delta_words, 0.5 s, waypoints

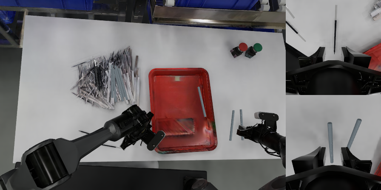R 543 819 58, -2 94 34, -100 -4 7, 30. L 94 827 32, 14 98 -17, 66 4 75, 39. Camera 863, 13 97 22, 99 -14 0

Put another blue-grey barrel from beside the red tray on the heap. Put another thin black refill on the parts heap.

R left 6 down 37 near 8 tipleft 1 close 5 L right 1 down 26 away 1 tipaway 1 cw 1 tipright 1 close 16
